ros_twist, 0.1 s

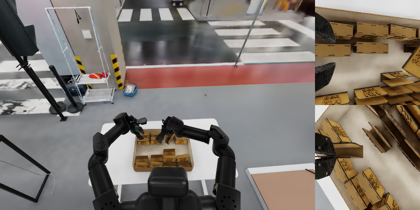R 559 -75 198, 25 -10 -96, 62 78 7, 3. L 590 144 149, -1 -39 -92, -100 4 -1, 42. Camera -98 42 1249, 69 -3 -72, -5 -100 -1

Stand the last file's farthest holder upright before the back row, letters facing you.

right_twist: {linear: {x: 0.013, y: -0.016, z: 0.013}, angular: {x: -0.16, y: -0.02, z: 0.42}}
right_gripper: {position: 0.000}
left_twist: {linear: {x: 0.001, y: 0.002, z: 0.015}, angular: {x: 0.00, y: 0.00, z: 0.00}}
left_gripper: {position: 0.043}
